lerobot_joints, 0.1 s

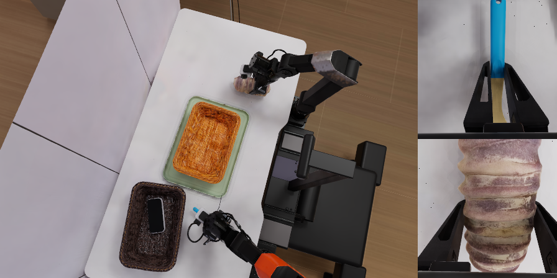R joints -1 82 -42 28 2 -3, 236 -331 47, 35 2 -94, 4 -100 -1, 63. L joints -20 84 -36 9 1 0, 258 239 39, 45 -16 -88, -34 -94 0, 13. Camera 282 225 1260, 5 -23 -97, -96 -29 2
{"right_j1.pos": -1.4, "right_j2.pos": 81.6, "right_j3.pos": -41.7, "right_j4.pos": 27.9, "right_j5.pos": 2.4, "right_j6.pos": -3.4, "right_grip.pos": 67, "left_j1.pos": -20.1, "left_j2.pos": 83.5, "left_j3.pos": -35.5, "left_j4.pos": 9.2, "left_j5.pos": 1.2, "left_j6.pos": -0.1, "left_grip.pos": 14}

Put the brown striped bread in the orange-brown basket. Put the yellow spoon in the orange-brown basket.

{"right_j1.pos": -1.7, "right_j2.pos": 78.9, "right_j3.pos": -47.1, "right_j4.pos": 34.3, "right_j5.pos": 2.6, "right_j6.pos": -3.5, "right_grip.pos": 52, "left_j1.pos": -20.6, "left_j2.pos": 80.0, "left_j3.pos": -40.4, "left_j4.pos": 15.7, "left_j5.pos": 1.6, "left_j6.pos": -0.6, "left_grip.pos": 0}
